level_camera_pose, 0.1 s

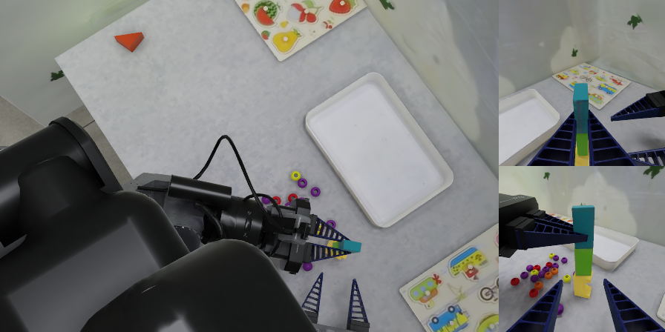R 153 1014 -18, 18 18 97, 98 0 -18, 56. L 163 971 40, 97 16 -19, -19 0 -98, 15. Camera 1114, 0 98 18, 100 0 0
R538754246518518597598500482056 L541743260597516481481500402015

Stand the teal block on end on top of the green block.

L541743260597517481481500402002
